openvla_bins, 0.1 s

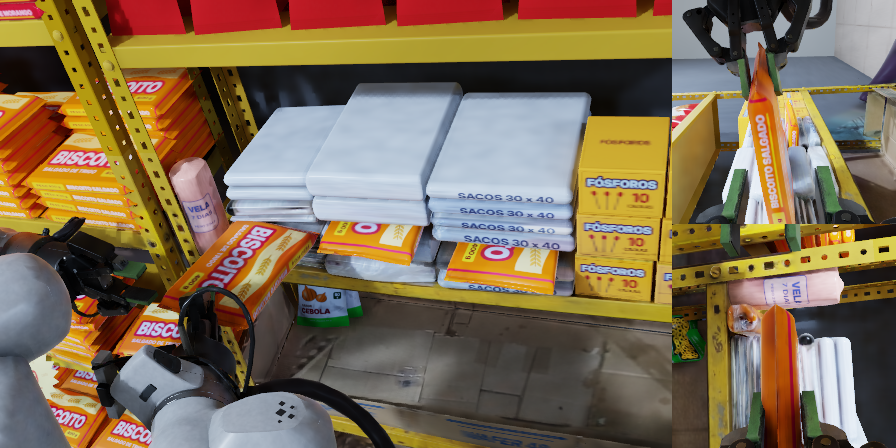R -159 99 945, -9 -48 87, -13 -86 -49, 25. L -263 81 1031, 90 12 -41, 17 79 59, 44. Camera 1042, -20 -76 -62

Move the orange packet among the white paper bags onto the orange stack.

127 131 127 128 128 127 0 129 128 128 127 128 128 123
